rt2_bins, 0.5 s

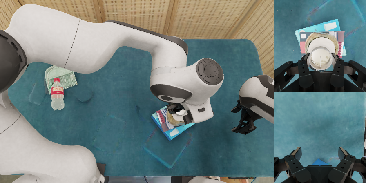R 299 -338 124, -18 18 -97, -97 12 20, 80. L 306 -111 155, 1 -1 -100, -44 90 -1, 46. Camera 79 35 871, 36 4 -93, 14 -99 1

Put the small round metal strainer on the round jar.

0 128 128 128 128 128 128 14 128 128 128 128 127 128 192
